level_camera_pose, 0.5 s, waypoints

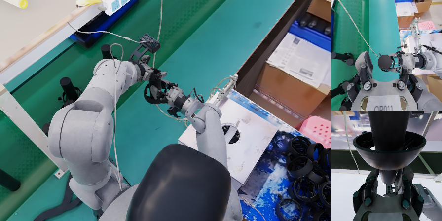R -38 898 660, -78 0 63, -63 0 -78, 48. L -32 807 670, 53 57 62, 76 0 -65, 80. Camera 1164, 0 86 51, 100 0 0
R490725415422500563437500422048 L492702417553557562576500435080

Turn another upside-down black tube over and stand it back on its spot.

R490724415422500563437500422006 L490713417553558562576500435080
